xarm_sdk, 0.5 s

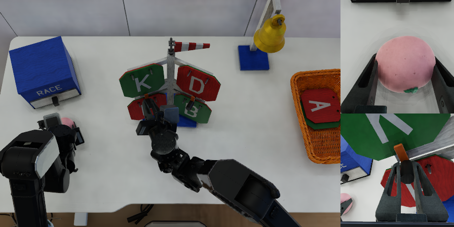R 413 80 156, 93 33 -13, 26 -89 -38, 17. L 393 350 20, 77 26 -59, 31 -95 0, 59. Camera 39 25 1035, 36 0 -93, -1 -100 0
right.set_servo_cartesian([412.9, 79.8, 156.1, -108.7, -66.6, -53.2])
right.set_gripper_position(152)
left.set_servo_cartesian([393.3, 350.2, 20.0, -179.5, -53.8, 17.9])
left.set_gripper_position(516)

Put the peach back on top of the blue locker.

right.set_servo_cartesian([390.5, 70.0, 157.3, -107.6, -66.6, -54.3])
right.set_gripper_position(301)
left.set_servo_cartesian([436.2, 351.1, 126.3, -184.0, -56.9, 23.6])
left.set_gripper_position(427)
